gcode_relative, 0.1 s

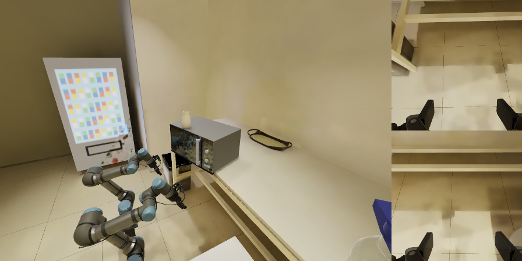R 397 -189 122, 57 1 -82, 2 -100 0, 88. L 367 344 68, 48 0 -88, 0 -100 0, 87. Camera 45 -1107 1091, 41 83 -37, 89 -45 0

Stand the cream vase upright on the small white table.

T1 G91 G1 X11.8 Y16.5 Z49.3 A0.2 B-5.4 C1.9 S87.6
